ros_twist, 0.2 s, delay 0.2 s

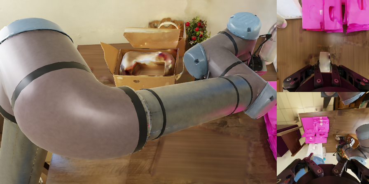R 378 -373 431, 48 1 -88, 1 100 2, 87. L 501 -161 82, 0 0 -100, -100 3 0, 37. Camera 4 9 814, 57 13 -81, 8 -99 -10

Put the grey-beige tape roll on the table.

right_twist: {linear: {x: 0.000, y: 0.000, z: 0.000}, angular: {x: 0.00, y: 0.00, z: 0.00}}
right_gripper: {position: 0.087}
left_twist: {linear: {x: 0.001, y: 0.000, z: -0.030}, angular: {x: 0.00, y: 0.00, z: 0.00}}
left_gripper: {position: 0.000}
